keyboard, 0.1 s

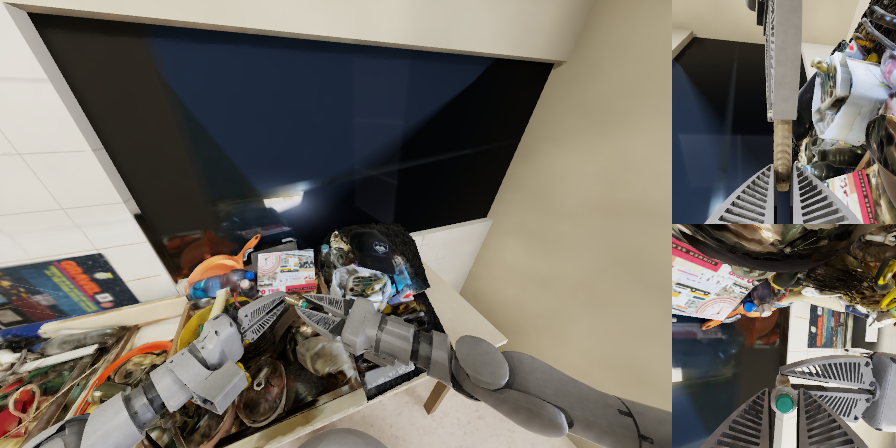R -75 394 297, -90 8 43, -42 8 -90, 24. L -138 400 319, 58 9 81, 1 99 -12, 13. Base. Camera 711, 0 50 86, 100 0 0

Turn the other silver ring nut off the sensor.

R> s1 z25 L> x13
